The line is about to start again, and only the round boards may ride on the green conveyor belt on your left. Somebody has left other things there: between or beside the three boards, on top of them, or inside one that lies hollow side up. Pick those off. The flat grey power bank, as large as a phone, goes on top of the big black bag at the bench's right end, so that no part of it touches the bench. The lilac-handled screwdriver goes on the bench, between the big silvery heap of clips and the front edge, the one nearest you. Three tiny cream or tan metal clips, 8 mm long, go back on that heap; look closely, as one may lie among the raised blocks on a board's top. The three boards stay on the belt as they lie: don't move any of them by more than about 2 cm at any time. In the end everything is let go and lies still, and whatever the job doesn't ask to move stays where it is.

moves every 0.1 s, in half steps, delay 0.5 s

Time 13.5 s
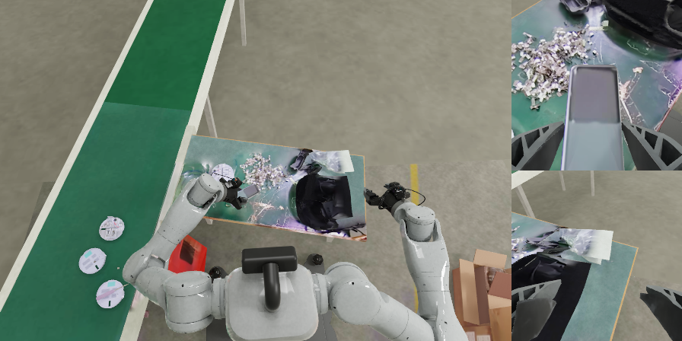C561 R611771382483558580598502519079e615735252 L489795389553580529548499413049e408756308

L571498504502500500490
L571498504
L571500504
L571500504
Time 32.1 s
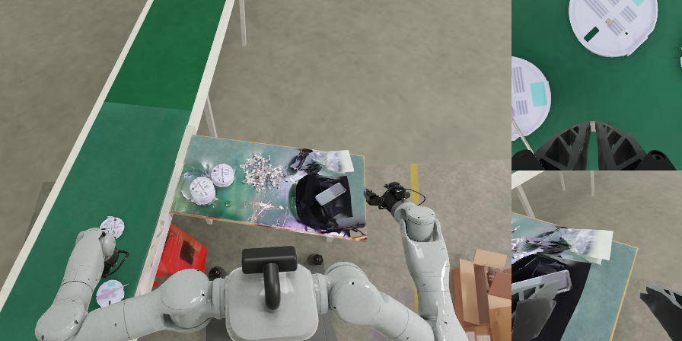C561 R611771382483558580598502519079e615735252 L358811326484599500503501600004e384705261

L547486558502516502497
L547486558504516503497
L547486558504516501497
L548486556502516500497
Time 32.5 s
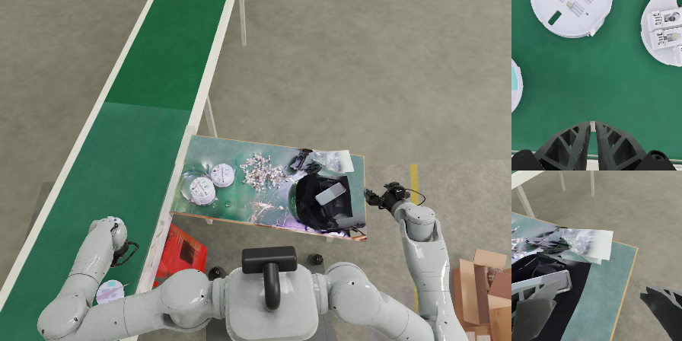C561 R611771382483558580598502519079e615735252 L366809335482598502512500599004e383706265

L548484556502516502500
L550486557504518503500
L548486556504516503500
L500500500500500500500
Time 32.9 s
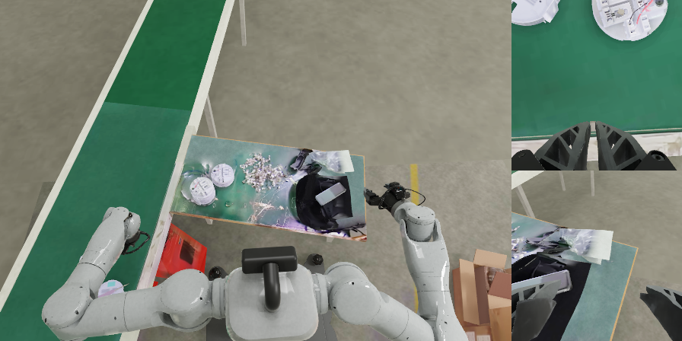C561 R611771382483558580598502519079e615735252 L375806346481598505523500597002e382709272

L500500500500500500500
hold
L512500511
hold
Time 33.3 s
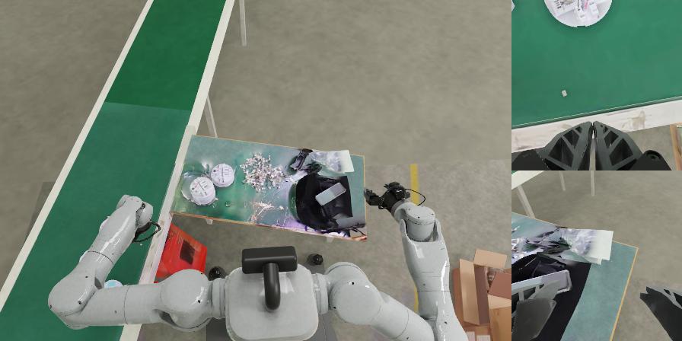C561 R611771382483558580598502519079e615735252 L385804357480598508535499594000e382712279

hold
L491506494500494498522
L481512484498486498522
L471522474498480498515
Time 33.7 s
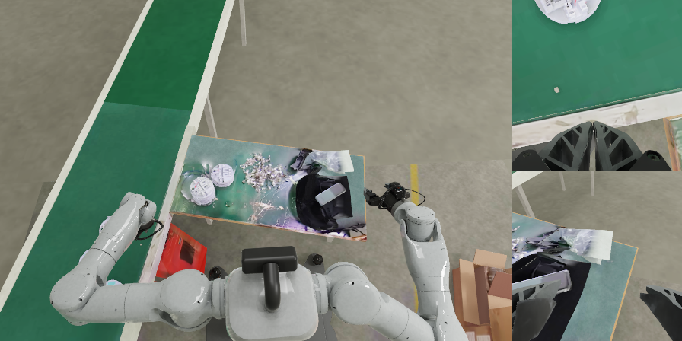C561 R611771382483558580598502519079e615735252 L386804358480598508536499593000e382713280

L466528467497476495500
L465534462497476495500
L467534469499478496500
L476528475496484497500
L481524482498490498500
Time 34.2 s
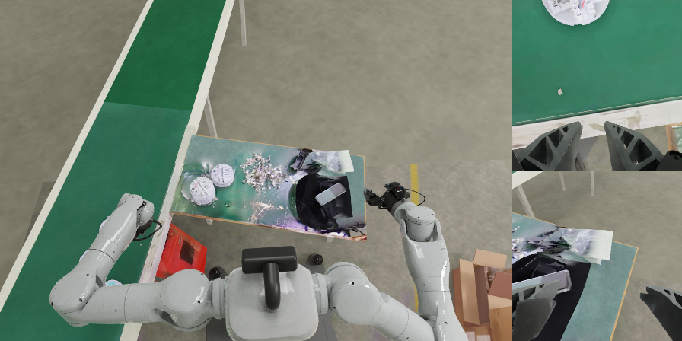C561 R611771382483558580598502519079e615735252 L384805357481598507530499595020e382712280

L488526487500492498500
L491524486498492500500
L492520488498494498500
L497512493
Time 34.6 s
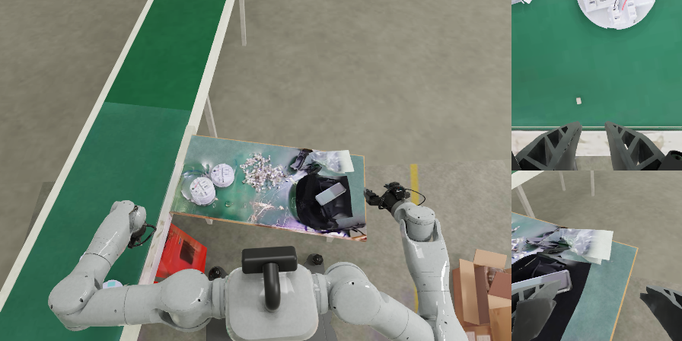C561 R611771382483558580598502519079e615735252 L377810351483598503515499599021e382712278

L497512493
L499516496498498500500
L499518496
L501518496
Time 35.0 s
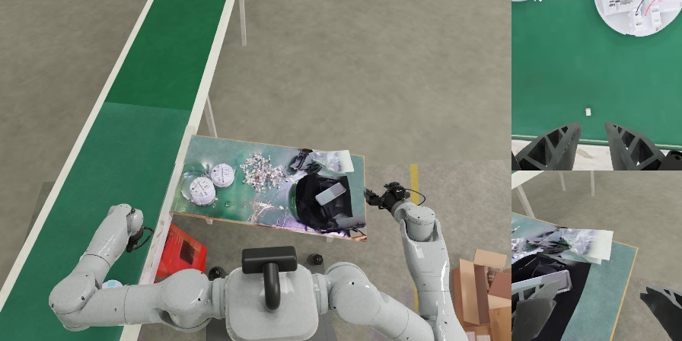C561 R611771382483558580598502519079e615735252 L374815349484599502509499600021e382712278

L501514496
L501510496
L500506498
L502504498
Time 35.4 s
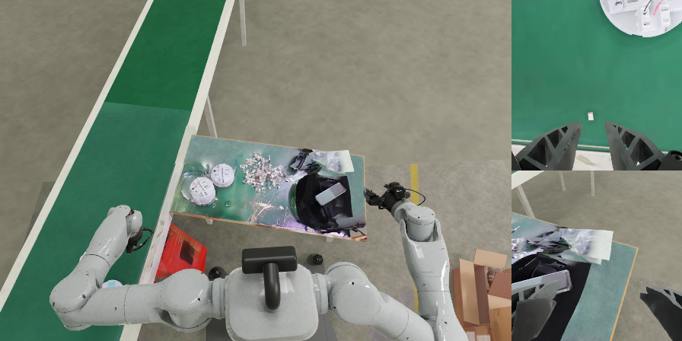C561 R611771382483558580598502519079e615735252 L374817348484599502508500600021e382713278

L502502498
L502502498
hold
hold
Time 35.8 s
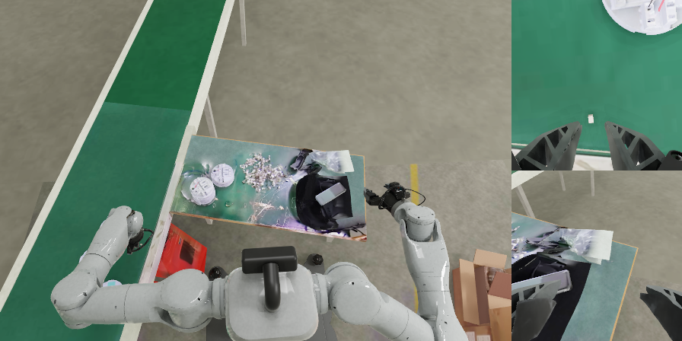C561 R611771382483558580598502519079e615735252 L373819348484599501508500600021e382713279

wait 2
L506496499500504500500
L511490496500512500500
L511496496500514500500
L509504498500510500500
L506508499502508500500
L505506497
L501500496
hold
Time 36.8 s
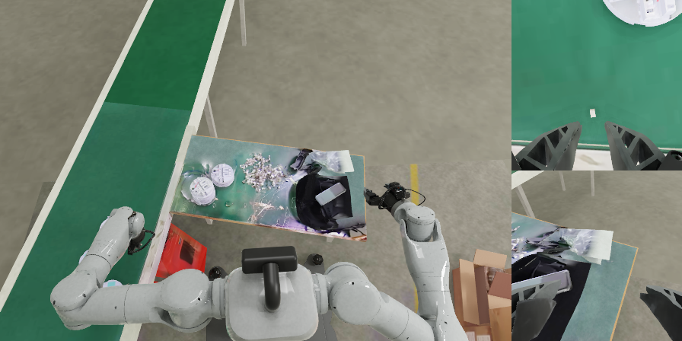C561 R611771382483558580598502519079e615735252 L375818347484599502512500599021e382713279

hold
hold
hold
L494494501500498500500
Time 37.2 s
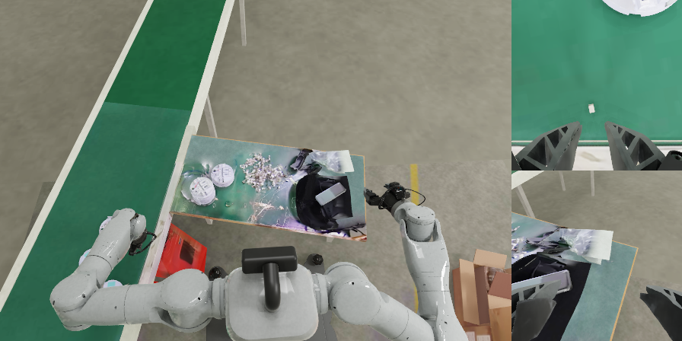C561 R611771382483558580598502519079e615735252 L377820347485599503517499599021e382713278

L490488500500494500500
L487494502500492500500
L487504502500492500500
L491508502500494500500
L498506502
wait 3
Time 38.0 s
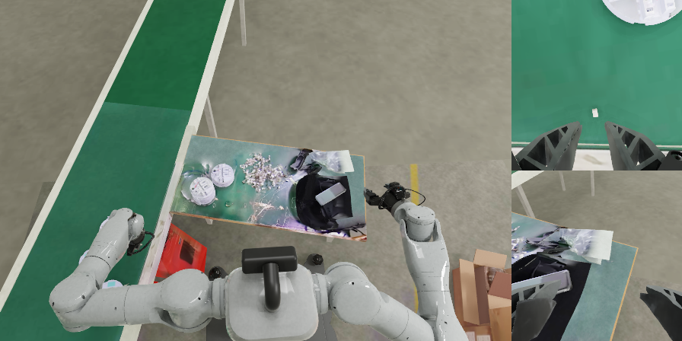C561 R611771382483558580598502519079e615735252 L375819347484599502514500599021e382712278

L500506500
L500512502
L502512500
L502512500
L500514500
L500512500
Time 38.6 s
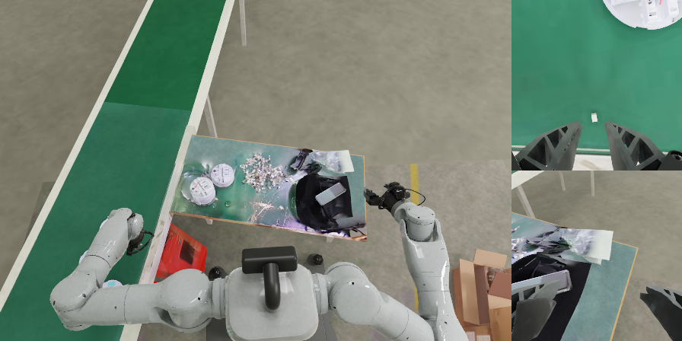C561 R611771382483558580598502519079e615735252 L374819347484599502512499599021e382713279

L500512498
L500514500
L500510498
L500504498
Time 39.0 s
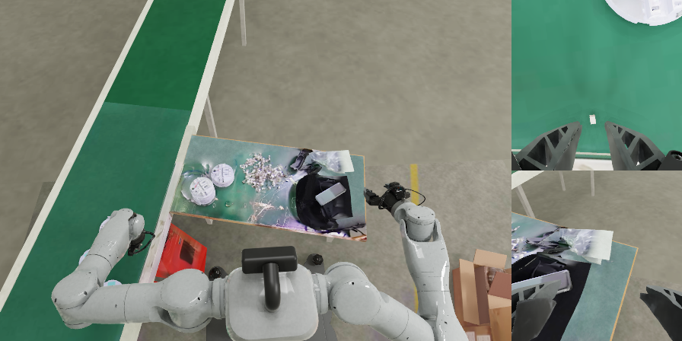C561 R611771382483558580598502519079e615735252 L374822347484599502512499599021e382714280

L500504500
hold
hold
L500502500
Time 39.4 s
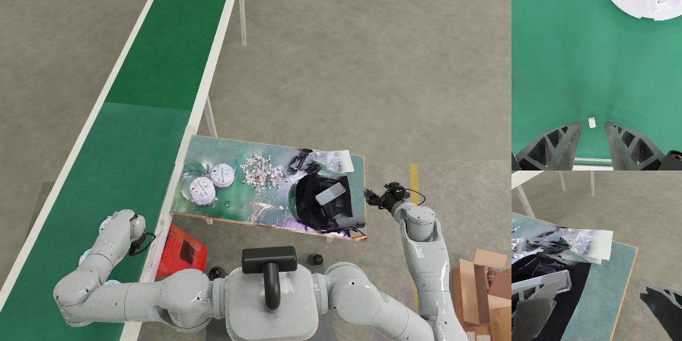C561 R611771382483558580598502519079e615735252 L374824347484599502512499599021e382714281

L500504500
L500504500
L500500500
hold
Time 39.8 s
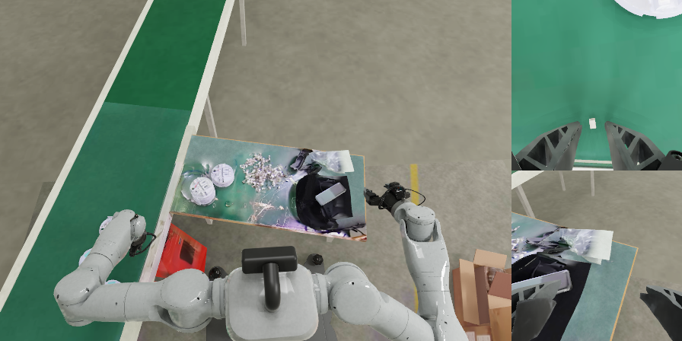C561 R611771382483558580598502519079e615735252 L374825347484599502512500599021e382715281

L500498500
L500496500
L500494500
L500496498
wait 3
L498498502
L495498503
L496498501500500500491
L498500502500500500491
L498502500500500500482
L498502500500500500486
L500500500
hold
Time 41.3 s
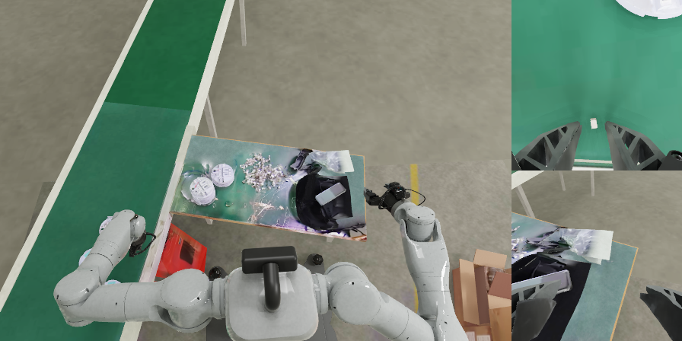C561 R611771382483558580598502519079e615735252 L374825347485599502512500599019e382714281

hold
L500488500
L500476500
L502458502
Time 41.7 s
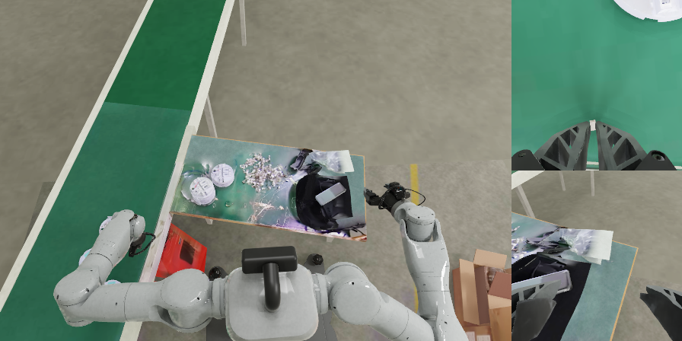C561 R611771382483558580598502519079e615735252 L374825347484599502511500599004e382714281

L503448505
L512446513
L519450516
L514470513
L505488505
hold
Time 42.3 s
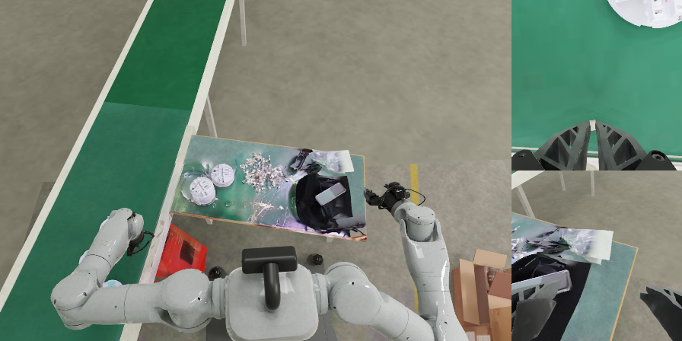C561 R611771382483558580598502519079e615735252 L374819347485599501511500599004e382713279

hold
hold
L510494512500504500497
L522490525500508502497
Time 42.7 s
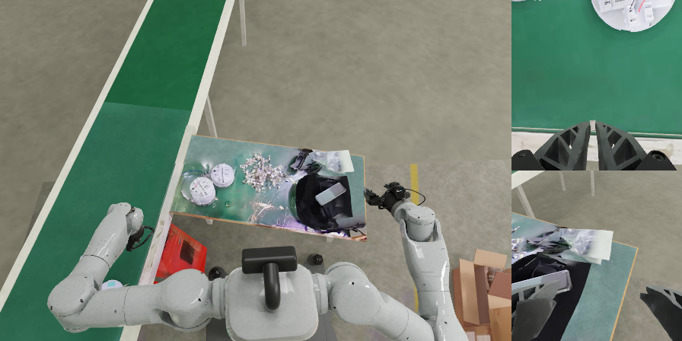C561 R611771382483558580598502519079e615735252 L376811349485599502512500599004e382712277

L535484540502512502497
L542480547504514503497
L543478551504516503497
L546478554502518502497
L546478554502518502497
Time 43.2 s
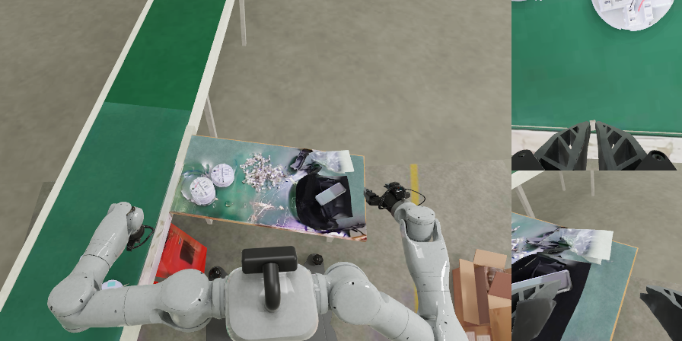C561 R611771382483558580598502519079e615735252 L377811350484599502513500599004e382712278

L547480552504518503497
L547480550504518503497
L551480551504518503497
L551482551504520503497
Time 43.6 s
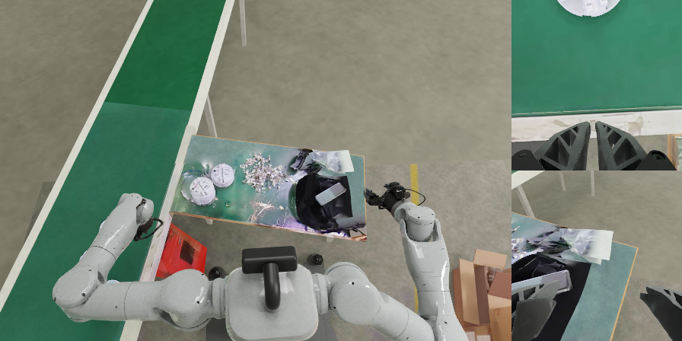C561 R611771382483558580598502519079e615735252 L385807359483598505523500597004e383714284

L551482549503520505497
L551484549503520505497
L553484549504520503497
L552486545504518503497
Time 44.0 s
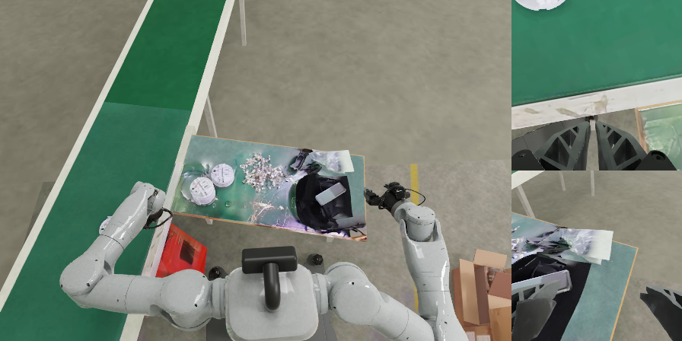C561 R611771382483558580598502519079e615735252 L395803369481598508535499594004e384716292

L554486545504520503497
L555488544504522503497
L555488542504520503497
L557492540504520503497
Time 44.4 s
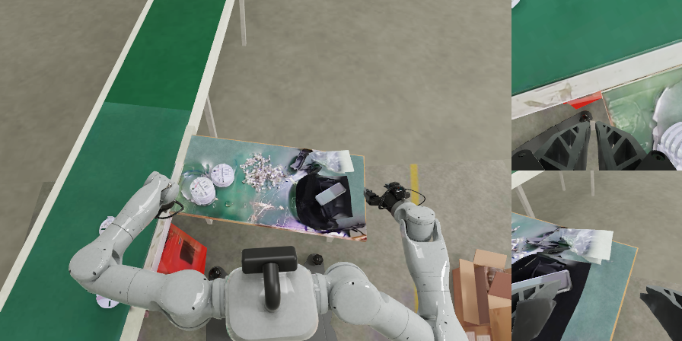C561 R611771382483558580598502519079e615735252 L406800379480597513548498588004e386718301

L560494538504522503497
L560496534504522503497
L560496534504522503497
L563500533504524503497
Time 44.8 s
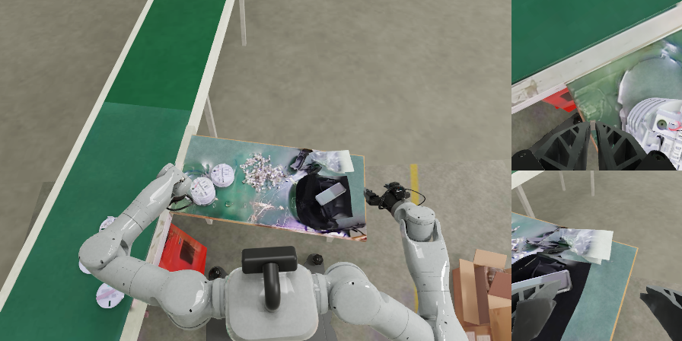C561 R611771382483558580598502519079e615735252 L417797388481597518560497580004e390719309

L563502531505524503497
L563504531505522503497
L563504531504522503497
L563504531504524501497
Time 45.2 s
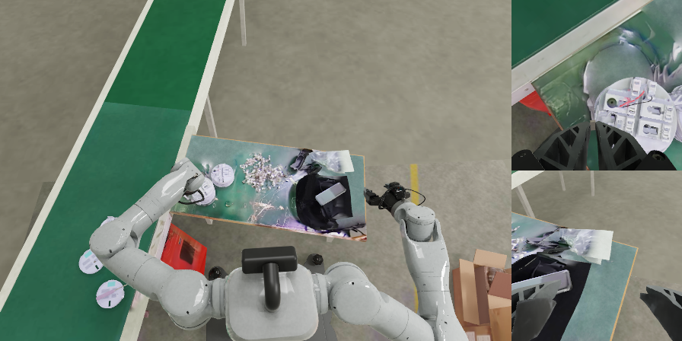C561 R611771382483558580598502519079e615735252 L429796395482596523572496569004e395720317

L563506531504524501497
L562510529504522501497
L564510529506522501497
L562512529505522503497e535498529
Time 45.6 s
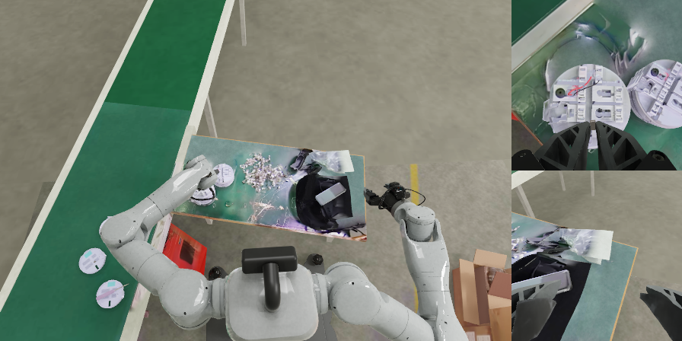C561 R611771382483558580598502519079e615735252 L443796401485594529582496556004e401721324

L564514527504524501497e537500530
L561512531504524501497
L559514530504522501497
L562518529504522501497
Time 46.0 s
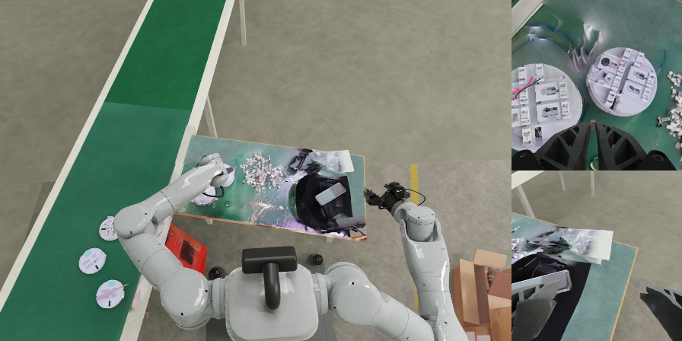C561 R611771382483558580598502519079e615735252 L456797408490593534591494542004e407723331

L560520526504522501497
L560520524504522501497
L560520526504522501497
L560522526504520501497e546524515
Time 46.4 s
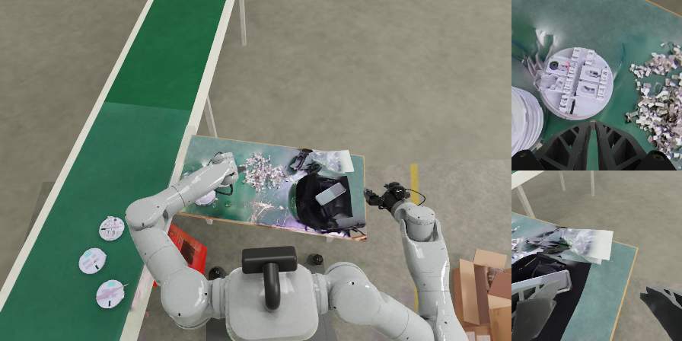C561 R611771382483558580598502519079e615735252 L469799414496592539597494525004e415723336

L558524526504520501497e546526513
L560528524503520496497
L553526523502518498497
L530520514502512500497
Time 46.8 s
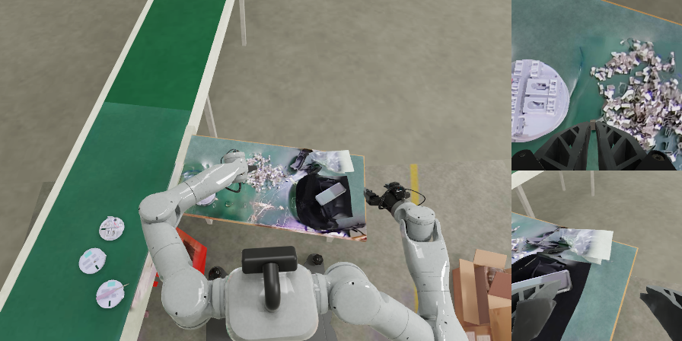C561 R611771382483558580598502519079e615735252 L482802420503590543599493509004e423725341

L523522509502508500497
L519526508502508500497
L522528504500508500497
L513522505
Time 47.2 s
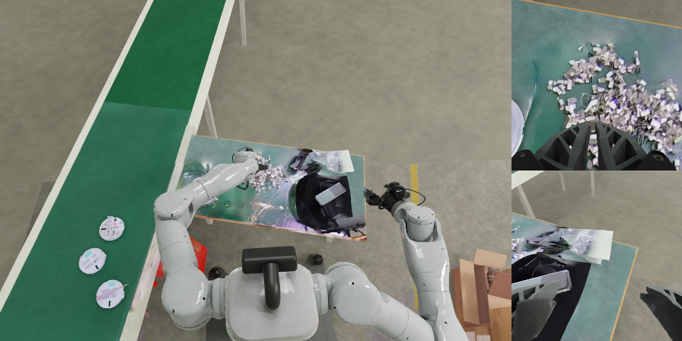C561 R611771382483558580598502519079e615735252 L494806426510589545599492493004e432728343

L507514504500502502497
L504514501
L502516498
L502518498500502500497
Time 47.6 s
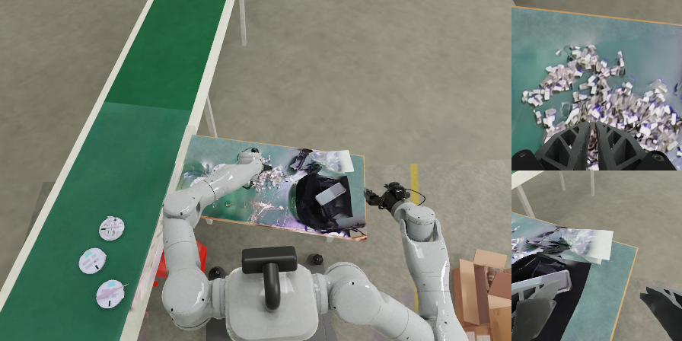C561 R611771382483558580598502519079e615735252 L500810428513588545599492487004e437730345

L504518499
L504518501
L504514499500502500497
L502508498
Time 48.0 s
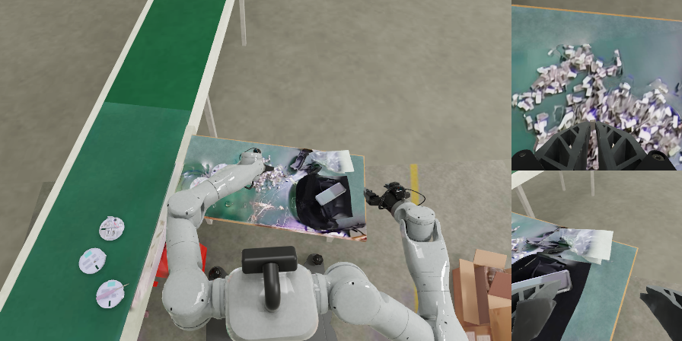C561 R611771382483558580598502519079e615735252 L501813429513588545599493485004e440731345

L500504500
hold
hold
hold
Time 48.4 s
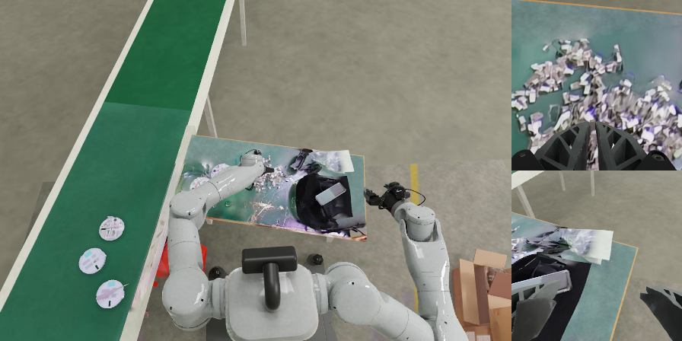C561 R611771382483558580598502519079e615735252 L502816429514588545598492484004e442732345

hold
hold
hold
L500500500500500500519
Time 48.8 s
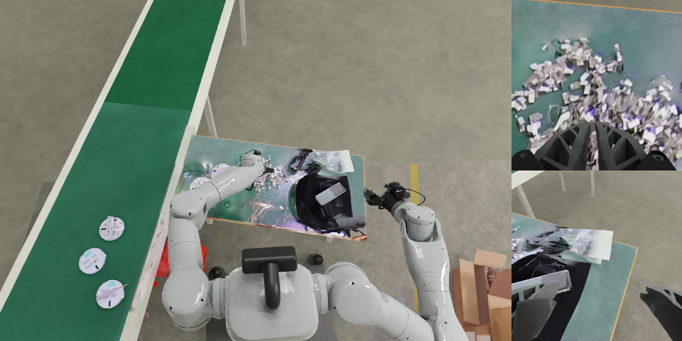C561 R611771382483558580598502519079e615735252 L502816429514588545598492484004e442732345

L500500500500500500519
L500500500500500500513
hold
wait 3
L496482497
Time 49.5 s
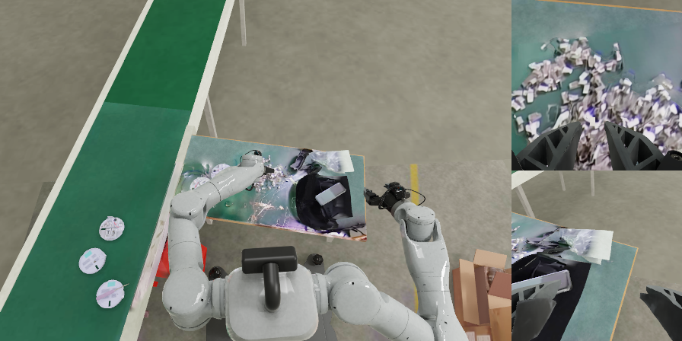C561 R611771382483558580598502519079e615735252 L502817429514588545598492484020e442732345

L495466497498502500500
L479452494498504500500
L465446489498506502500
L451456482496508501500
L445462479496510501500
L438472473496512501500
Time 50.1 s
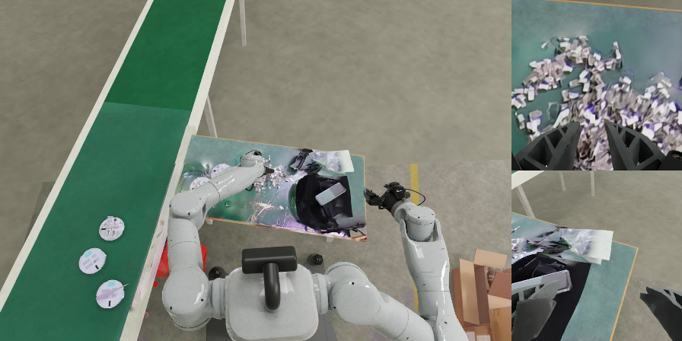C561 R611771382483558580598502519079e615735252 L502815428514588545598493484021e440731345

L440476474496512501500e438490473
L436482473495512503500e442490472
L440480472496510501500
L436480473495510503500
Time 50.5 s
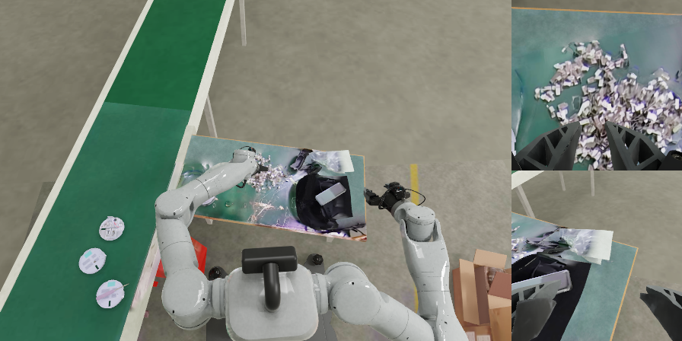C561 R611771382483558580598502519079e615735252 L494807425515590541598493479021e431727343

L436482473495512503500
L436484473495512503500
L434484473495512503500
L434486473495510503500e461464472
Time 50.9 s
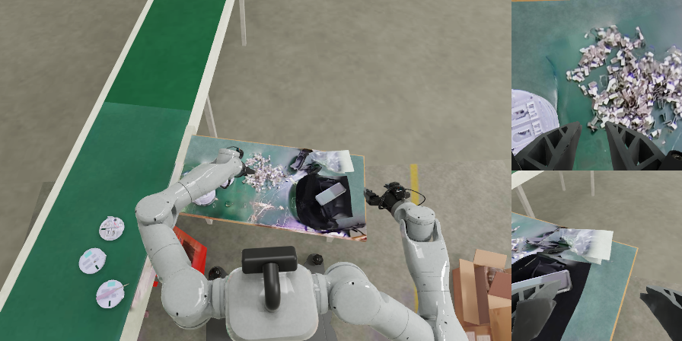C561 R611771382483558580598502519079e615735252 L481803419517591537595493471021e418724338

L434486473495510503500e463462472
L432488472495512505500
L432490472495510503500
L434490473495510503500
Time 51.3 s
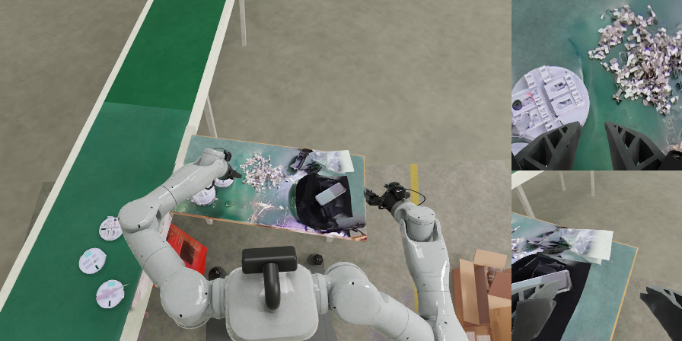C561 R611771382483558580598502519079e615735252 L468800414519593532593494463021e409720332

L432490472495510503500e475466471
L434492473495510503500e477462473
L430494472497510505500
L432496472497510505500
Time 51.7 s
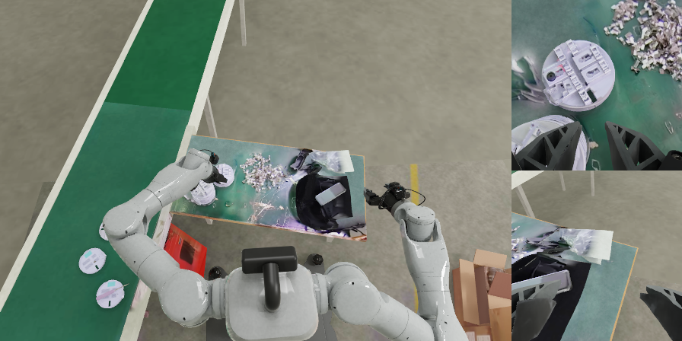C561 R611771382483558580598502519079e615735252 L454798408519595527589495455021e402714326

L434496473495512503500
L434498473495510503500
L430500474497508505500e488472477
L432500474497510505500e490472478
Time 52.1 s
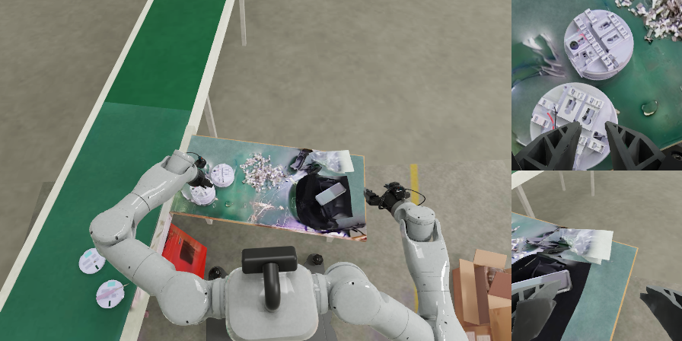C561 R611771382483558580598502519079e615735252 L441796402519596522585495448021e396709320

L428500473497510505500
L430502474497508504500
L430502472495510503500
L432502474497510505500
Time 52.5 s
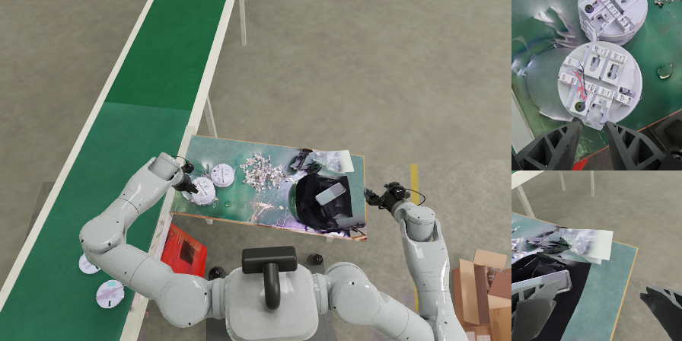C561 R611771382483558580598502519079e615735252 L428797396518597517580496441021e393706315

L432504474497508505500
L434504473497510504500
L432504474497510504500
L432506474497508505500
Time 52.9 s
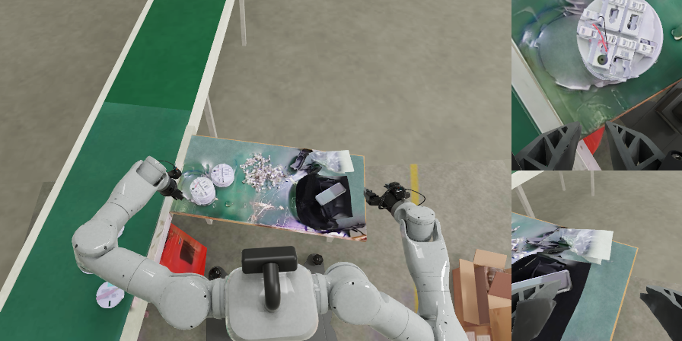C561 R611771382483558580598502519079e615735252 L414797390516598512575496434021e390702310

L432506474497508505500
L434506473497510504500
L432506472499510506500
L432506472499510506500
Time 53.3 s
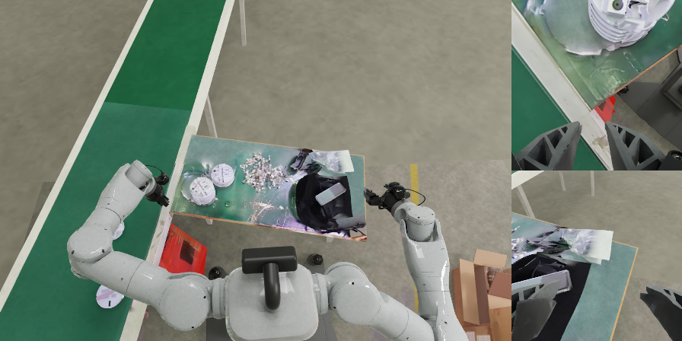C561 R611771382483558580598502519079e615735252 L400798384513599509569497428021e389702306

L434506473497510504500
L432508472497508505500
L432510472497508505500e495516487
L434510471497510505500e495518487
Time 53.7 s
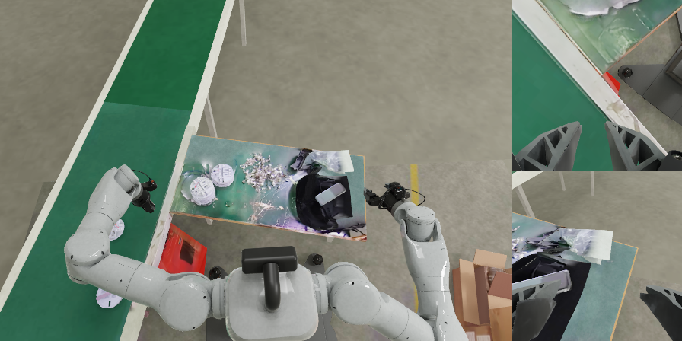C561 R611771382483558580598502519079e615735252 L387800379510599505563498422021e388702304

L436510473499508504500
L436510475499508504500
L432510472499510506500
L433514468497510505500
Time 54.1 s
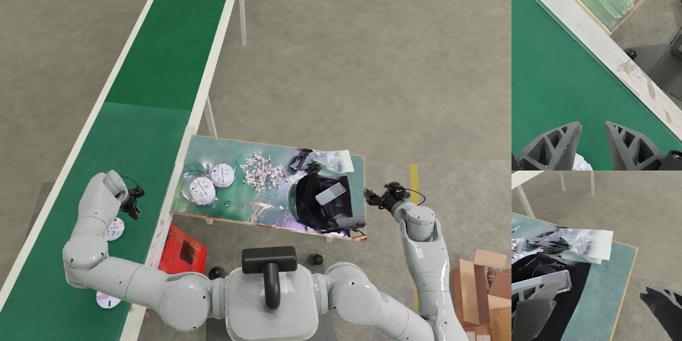C561 R611771382483558580598502519079e615735252 L373802373506600503556499417021e387703302

L442516472497508505500
L459514482499504504500
L471516490500504502500
L473518491500504502500
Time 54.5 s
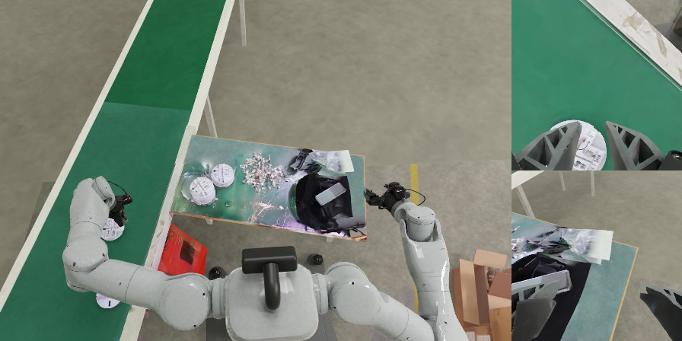C561 R611771382483558580598502519079e615735252 L360803368503600501549500413021e386705300

L476518489
L480514490500502502500
L489508496
L494510499
